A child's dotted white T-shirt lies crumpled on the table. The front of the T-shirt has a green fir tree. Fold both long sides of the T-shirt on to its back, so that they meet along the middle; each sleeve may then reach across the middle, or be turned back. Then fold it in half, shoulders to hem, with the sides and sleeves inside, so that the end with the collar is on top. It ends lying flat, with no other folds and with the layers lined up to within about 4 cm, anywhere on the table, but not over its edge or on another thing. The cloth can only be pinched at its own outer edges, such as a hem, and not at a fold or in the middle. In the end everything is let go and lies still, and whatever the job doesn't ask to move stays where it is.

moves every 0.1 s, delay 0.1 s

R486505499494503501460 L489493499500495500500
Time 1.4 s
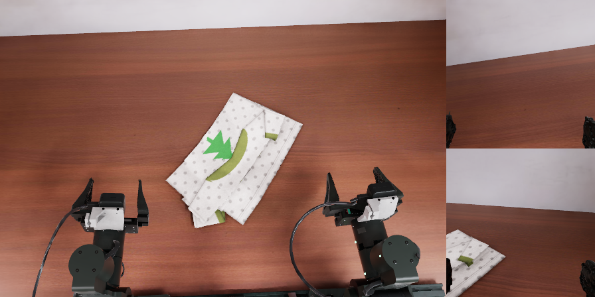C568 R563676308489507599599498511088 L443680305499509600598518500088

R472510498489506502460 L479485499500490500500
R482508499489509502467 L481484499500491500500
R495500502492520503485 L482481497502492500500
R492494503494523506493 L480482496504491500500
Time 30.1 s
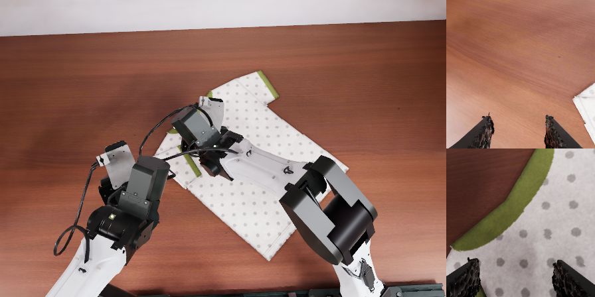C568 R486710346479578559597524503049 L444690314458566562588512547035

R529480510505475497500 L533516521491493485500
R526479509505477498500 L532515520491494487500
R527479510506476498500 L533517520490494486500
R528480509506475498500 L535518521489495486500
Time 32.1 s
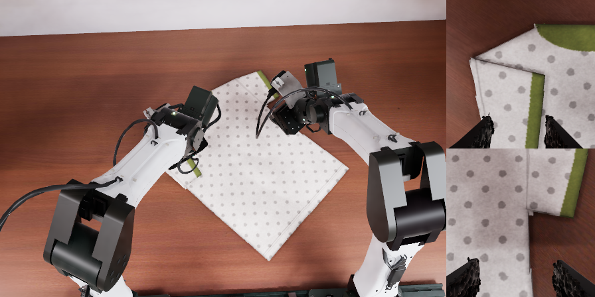C568 R534709358459582539571502570049 L471705331479594526582502558034

R504486510505492503500
R504487510505492503500
R501487509505493503500
R498487509505494503500
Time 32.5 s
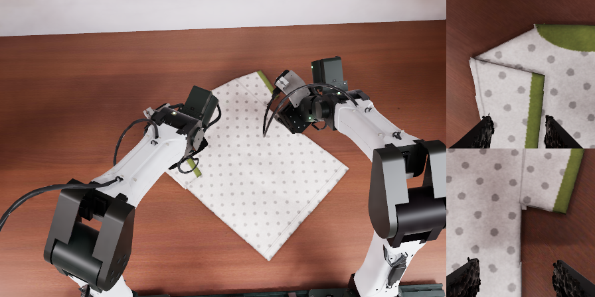C568 R537709359458582538569501573049 L471705331479594526581502558034

R496487508505495504500
R496487508504496504500
R496487507504496504500
R496487508504496504500
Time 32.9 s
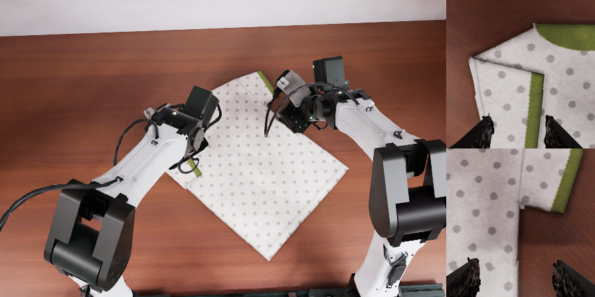C568 R536708360457582538567500574049 L471705331479594526582502558034

R497489506503497504500
R498493504502498503500
R499497501
hold
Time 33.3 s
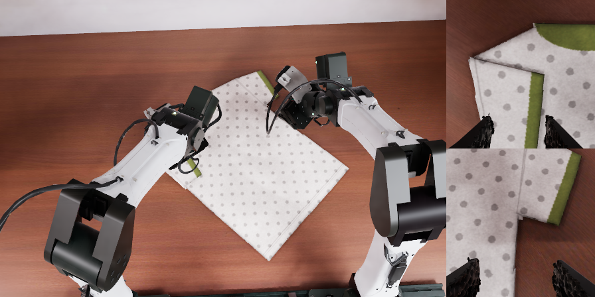C568 R536706361454580539565501576049 L471705331479594526582502558034

hold
hold
hold
R494508503500502500500 L510510497501502500500
R489515504 L517518494501504500500
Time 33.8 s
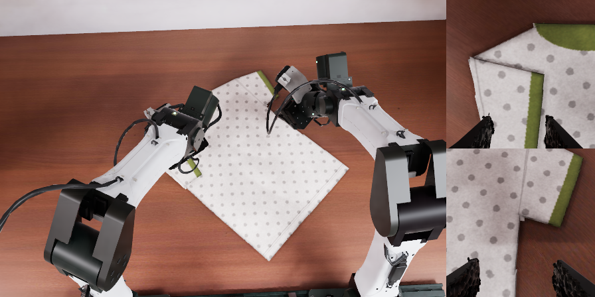C568 R536705362453579540565500576049 L472705331480594527582502557034

R487521502498503500500 L518523490500504500500
R489525498496504499500 L509528487497502502500
R490525495496503499500 L502527490497500502500
R493524494496503499500 L500524492
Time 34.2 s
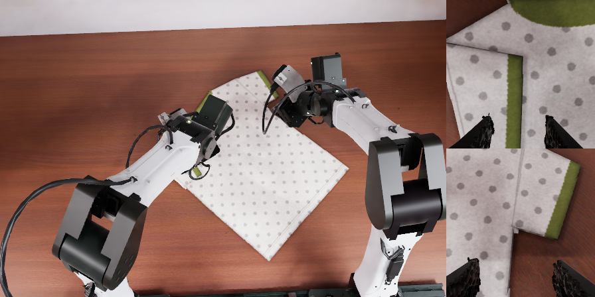C568 R533709365453577543566499575049 L478711330482594529585500553034

R496525491496503498500 L497521492
R497525489495503498500 L496518493
R497525487495502498500 L495517493
R498525487495502498500 L495517493
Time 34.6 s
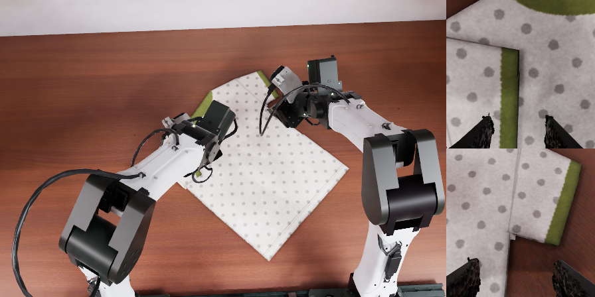C568 R533713366453577544567498574049 L479715330482594528585500553034

R498522487494502498500 L494515493
R498522487494502498500 L494515493
R497522488495502498500 L494515493
R497520488495502498500 L494513493
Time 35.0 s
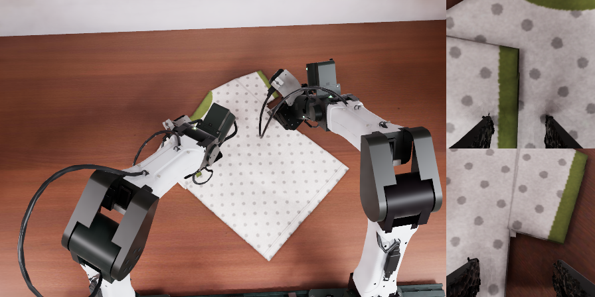C568 R533715366453577544567498574049 L479717330482594529584500554034

R498518487495501498500 L494511493
R498516487495501498500 L494510493
R497515487495501498500 L494510493
R497515487495501498500 L494510493
R497515487495501499500 L494510493
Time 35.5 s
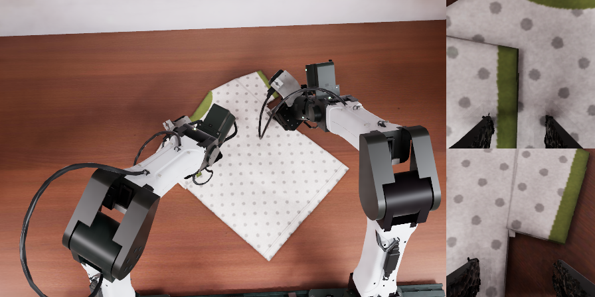C568 R533717365454577543567499574049 L479718330482594529585500553034

R498512490496501499500 L494510493
R499507495 L494509493
R500505496 L494509493
R500505496 L495509493
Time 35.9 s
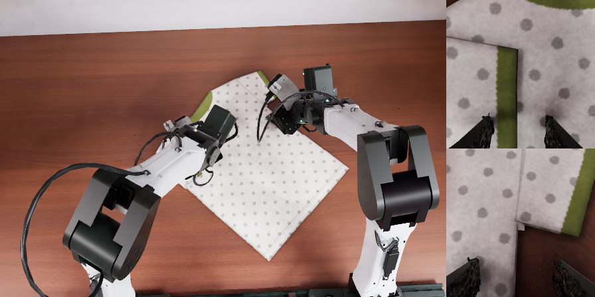C568 R532718364454578542568500574049 L479718330481594530585500553034

R500505496 L495509493
R500505496 L495509493
R500505496 L495509493
R500504496 L495509493
R499504496 L495509493
R499504496 L495509493
R499504496 L495509493
R499504496 L495509493
R499504496 L495509493
R499504496 L495509493
R499501496499500499485 L495503493
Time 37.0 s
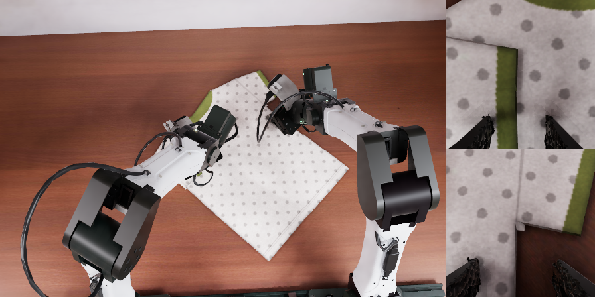C568 R532718364454578542568501573049 L479718330481594530585500553034

R499497496499500499485 L495497493
R502497498499500499460 L496497493497500500466
R505496501500501499465 L496497494498500500466
R507498503500502499486 L500497498499500498489
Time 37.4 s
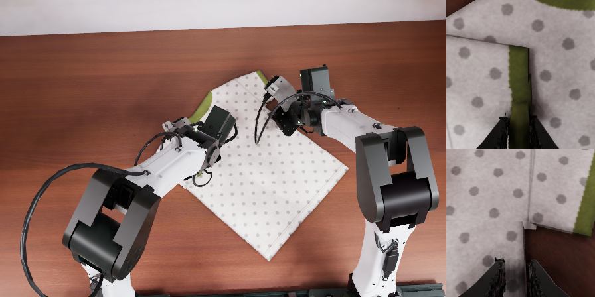C568 R531718362454579541567501574012 L478718329479594528585503553011

R505497504501501500489 L499498497499500498490
R505497504501501500489 L499498497499500498490
R505497503500501500489 L499498497499500498490
R505497503 L499498497
R504497504 L500498498
R503497504 L500498498
R502497503 L501498499
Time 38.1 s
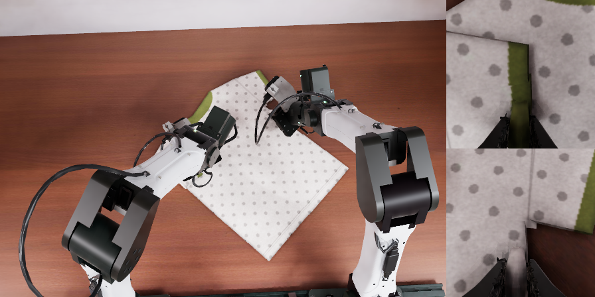C568 R531718362454579540567501574012 L478718328480594528585502553011

R501497503 L500498500
R501497503 L500498501
R501497503 L500498501
R501497503 L499498502
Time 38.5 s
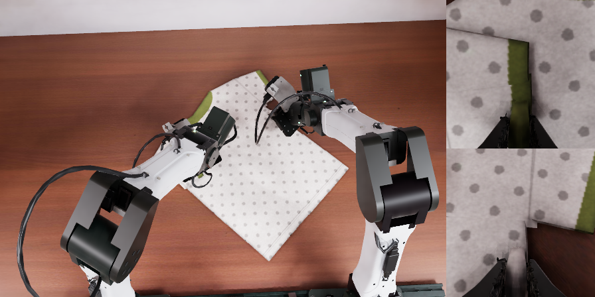C568 R531718362454579540567501574012 L478718328481594527585501553011

R501497503 L499498502
R501497503 L499498502
R501497503 L500498502
R500497503 L500498502
R500498502 L500498502
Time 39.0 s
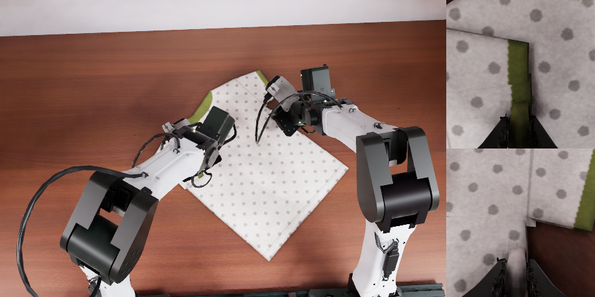C568 R531718362454580540567502574012 L478718328481594527585502553011

R500498502 L500498502
R500498502 L500499502
R500498502 L500499502
R500499502
R500499502
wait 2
R503494496501507500490 L496495510501507501490
R507489492501515500490 L493492520501514501490
R511489481500521500490 L494491524501521500490
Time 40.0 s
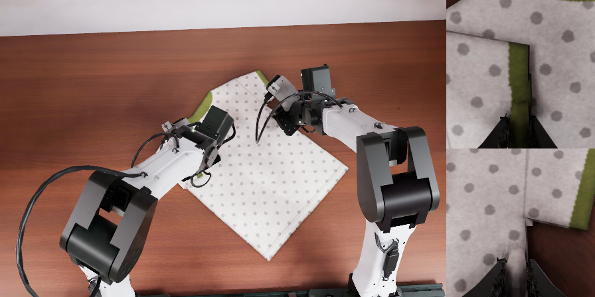C568 R532718362456579543570501571012 L476717329481594527587503550011

R514489473500525501490 L499492526501525499490
R512490470500526501490 L504494524501528499490
R508490468500527502490 L506495523501529499490
R506491467501527502490 L508497523500530499490
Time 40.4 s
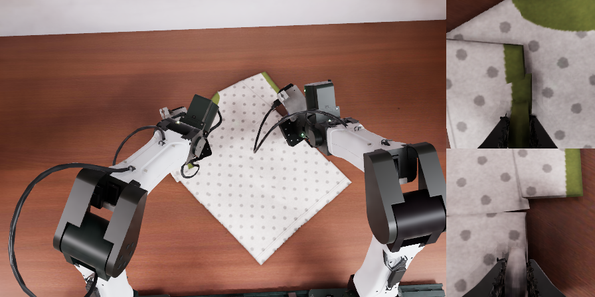C568 R538718354470581551586499551012 L474716336489594531596502529011

R506491467501528502490 L509498523500530500490
R506493467501528502490 L511501524500530500490
R505493468502529503490 L512506523499529500490
R504493469503528503490 L514509521498529500490
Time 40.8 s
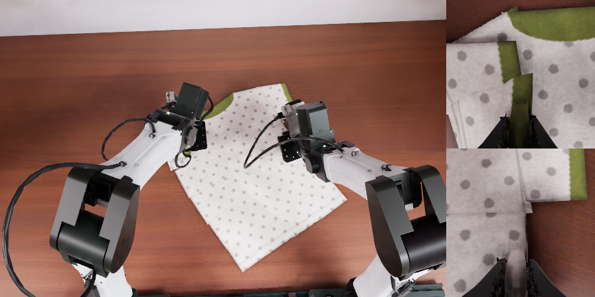C568 R539717343485581557596498528012 L474713343498594534600502502011

R503493470503528503490 L515509521498528500490
R503493476503524503490 L515508517499524499490
R503493481503520502490 L513508512498519499490
R503492488502513508490 L504496506498513499490
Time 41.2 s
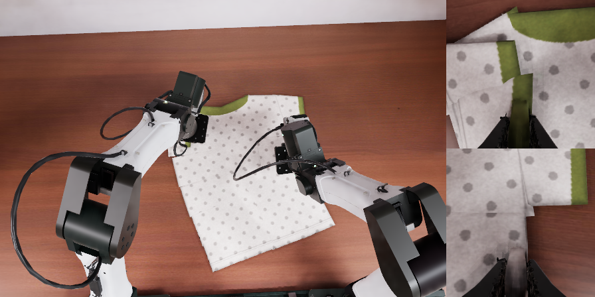C568 R540717335498581559600498506012 L477713348505594534598503479011

R501491492502508514490 L496482504498508499490
R500490494502504516490 L492475504499504499490
R497491495502502519490 L498463507502503498490
R495491494501500521490 L505452508504502497490
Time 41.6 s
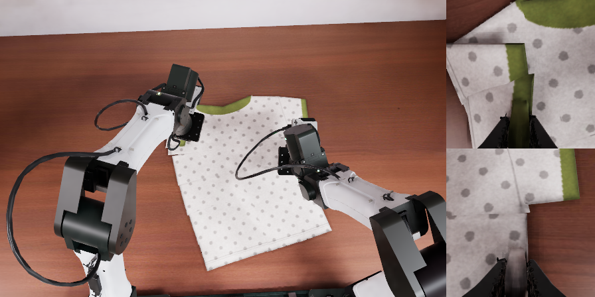C568 R541715335494579561600508499012 L473709347504596527597503474011

R494492493500500520490 L509452509505502496490
R492492493500499517490 L517453509505502496490
R491493494501498515490 L525457507504502497490
R492494494501498512490 L526463506503501497490
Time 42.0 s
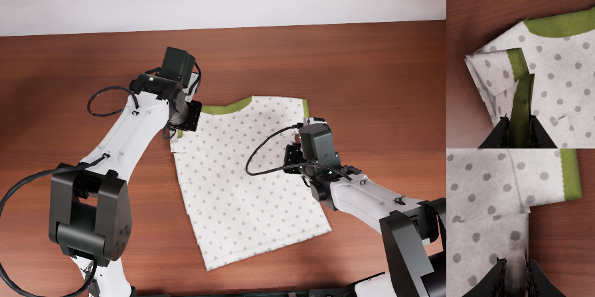C568 R541714335483578561597522498012 L474695348505596529596503474011

R493494494501499509490 L537469506504501497490
R493494494501499507490 L542477504502499497490
R495493495502499506490 L540485503
R495494495502499505490 L541501504
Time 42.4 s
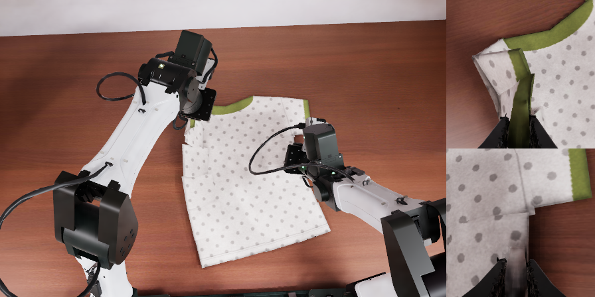C568 R541715334480577560596527498012 L485683349509594533596501471011

R496494495501499504490 L542515504498497500490
R496495496501500503490 L539520503497498501490
R497497497 L538526501498498501490
R498500497 L537529503499497501490
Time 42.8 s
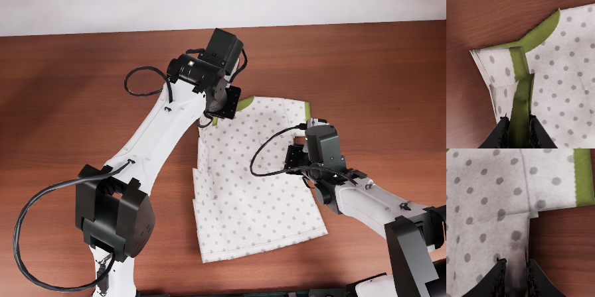C568 R540713333477576561595530498012 L497685349509594532596501470011

L534529504499497500490
L532536503499497500490
L530540504
L527541502
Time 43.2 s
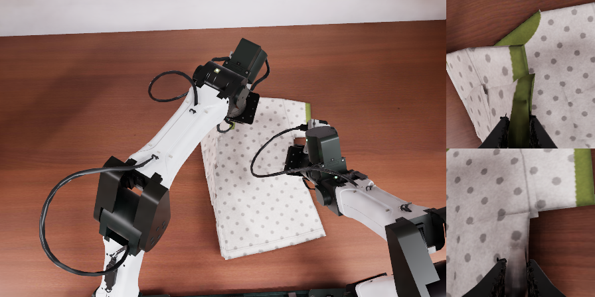C568 R540713333477576561595530498012 L507692351510593534596500471011

L522546497497498502490
L516547496496498503490
L512544495496498503490
L510540495496499503490
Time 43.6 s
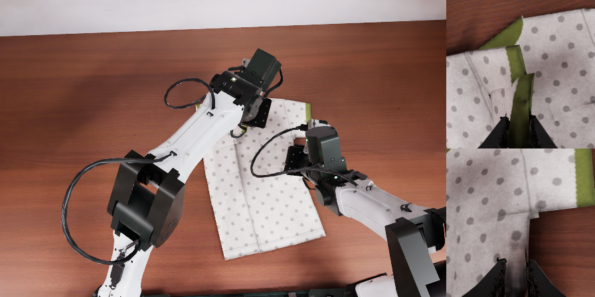C568 R540713333477576561595530498012 L512700351510593535596500472011

L509537494496499503490
L508532494497499503490
L507531494497499502490
L506531494496499502490
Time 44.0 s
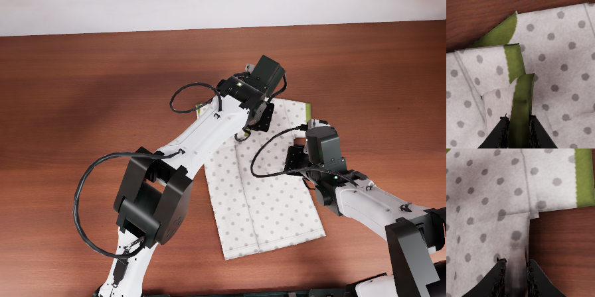C568 R540713333477576561595530498012 L514704351510593535596500472011

L505531494496499503490
L505532494496499503490
L506531494497500502490
L505529494497500502490
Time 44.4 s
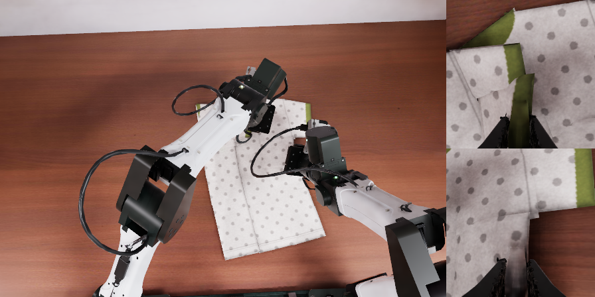C568 R540713333477576561595530498012 L515707352510593535596500473011

L503527493496500503525
L503525493496500503525
L504523493496500502518
L504522493497500502500
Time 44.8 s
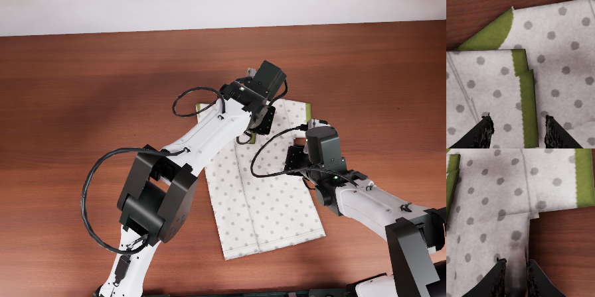C568 R540713333477576561595530498012 L515708351510593535596500473035

L504522493497500502500
L502520493497499502500
L501513496498499502500
L500504500
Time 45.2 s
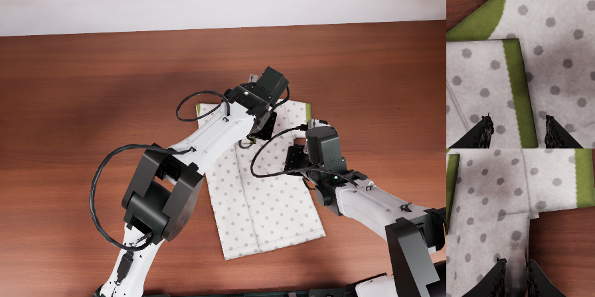C568 R540713333477576561595530498012 L516713349508595531596501472035

L500499502
L500497502
L501498501
L501497501
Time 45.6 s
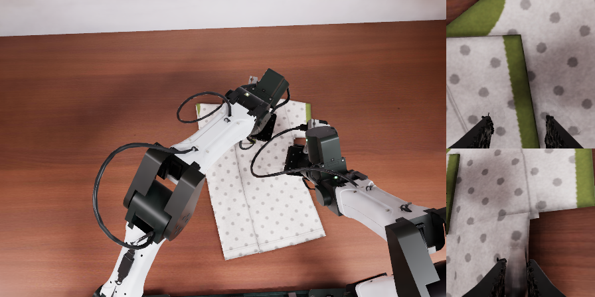C568 R540713333477576561595530498012 L515714349507595532596502473035

L501498501
L501498501
L501498501
L501498501
L501498501
L501498501
L501498501
L499483500502505499495
L496469499503510498495
R493487501500500493490 L489467503505517498500
R485475500500500486490 L483465506507521497500
R485468507503500486490 L483470506506519496500
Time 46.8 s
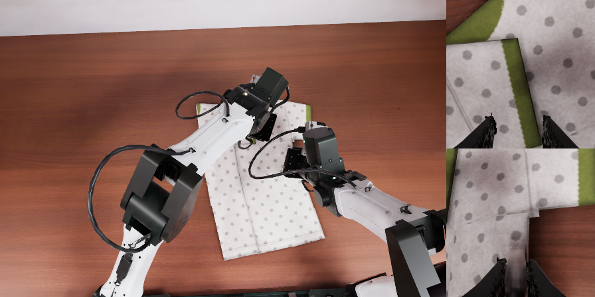C568 R538713329481581556597524500012 L515710350512593534592502462031

R484460517507502484490 L477478507505521497500
R485462516506504480490 L475483507506524497500
R480463514506504476490 L471485508507528497500
R481465516506506475490 L470484508508530497500
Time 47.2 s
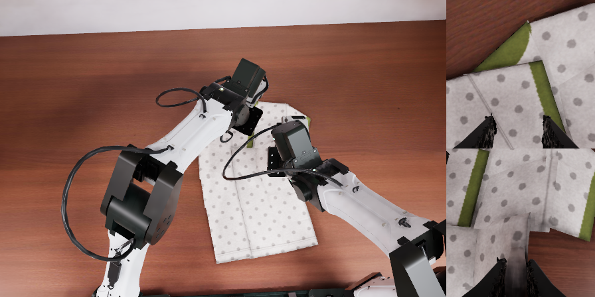C568 R529702330493582557600504505012 L506708355519591536584504446031

R483476515506507474490 L471483508508531496500
R483482515507507474490 L474483507508532496500
R481488514507507473490 L475482507509533495500
R480491514507506473490 L476481507510533495500
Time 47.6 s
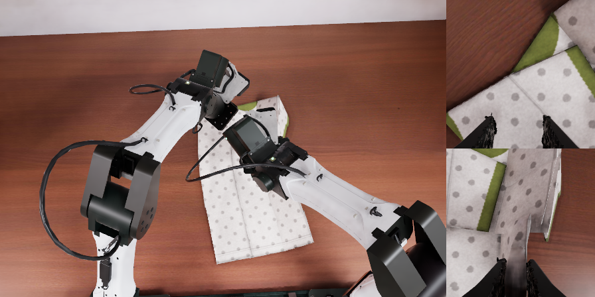C568 R521697330516581557597476506012 L495707360530589534568506427031

R478494514508506474490 L476481507510533495500
R477495514509505475490 L477481508510534494500
R477500514509505475490 L478480510511534494500
R477505514509504476490 L479483514512534493500
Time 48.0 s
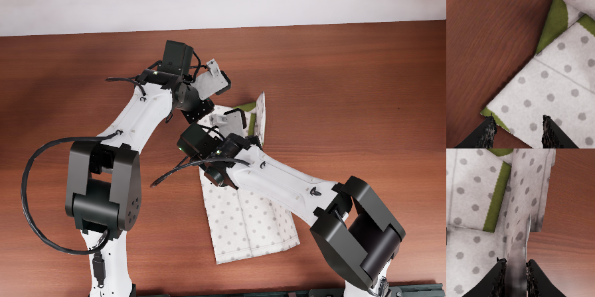C568 R512698331539572557585448507012 L484703364542585531545510411031

R478510513510504477490 L480492511510533494500
R480512512510503480490 L482496510509531494500
R484508512510502485490 L488495508509525494500
R489504512510502491490 L491492507509522494500
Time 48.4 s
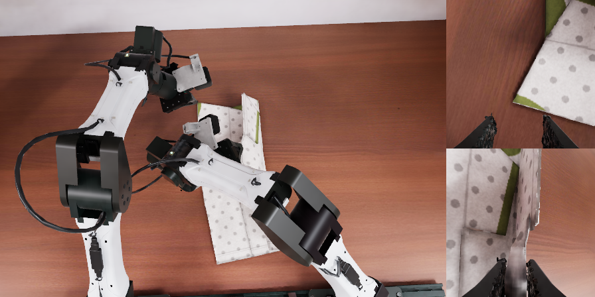C568 R506703331556560558570429506012 L476703368551583523521514403031

R492500511509502494490 L492492505507519494500
R494500510508501495490 L492493506507516494500
R494502508506501495490 L492495505506514494500
R495503507505500495490 L493495503504512494500
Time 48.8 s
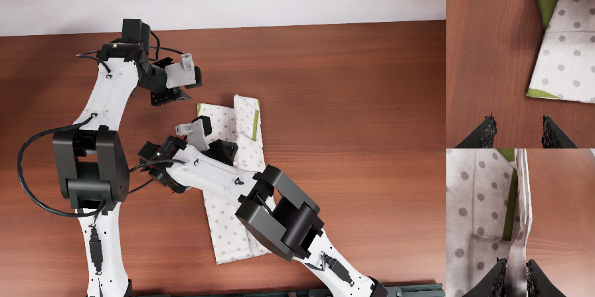C568 R504703332559555559567425503012 L473701370555581520506519402031

R496502507505500496490 L496496502503509495500
R498501507505500497490 L496496503504508495500
R498501507505500497490 L495496503503508495500
R498501506504500498490 L493496503502508495500
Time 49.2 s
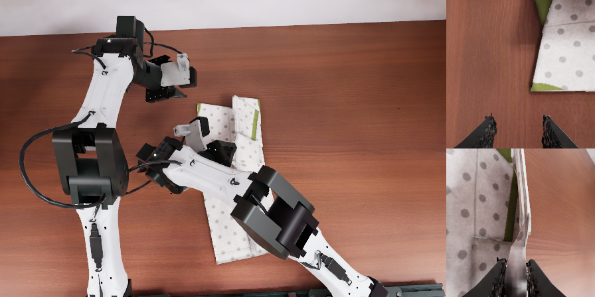C568 R503704333560554559566425502012 L472701371557580517499522402031

R499501506504500497525 L494497502502506495500
R500501505503500498525 L497498501502505495500
R500500503502500499518 L499497500501503495500
L500497500501502495500
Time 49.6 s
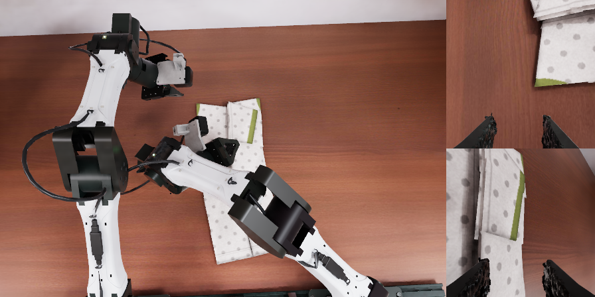C568 R503704334561551561564423500036 L470701372558580516494524403031

L500498499500501495500
L500498498499501495500
L500499498499501496500
L500500499500501497500
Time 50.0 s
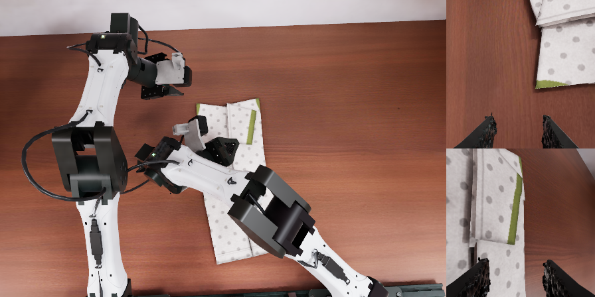C568 R503704334561550561564423500036 L470700372561578515494523403031

hold
hold
hold
hold
